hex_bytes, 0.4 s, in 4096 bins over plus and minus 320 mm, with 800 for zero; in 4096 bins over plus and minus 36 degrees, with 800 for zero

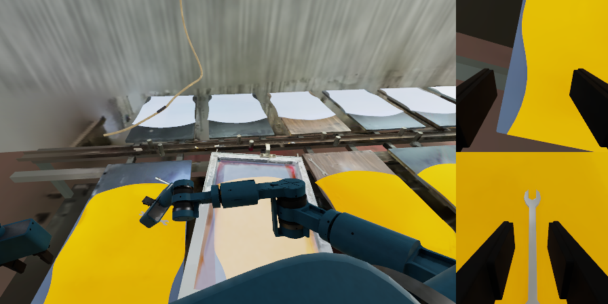R -296 661 431, -58 79 22, 35 0 94, 26. L -542 592 227, 0 100 0, 93 0 36, 58. Base. Head -20 40. Camera 698, 0 64 77, 100 0 0

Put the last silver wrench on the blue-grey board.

85E801784800800800A5D800800800800800800312800800800800800
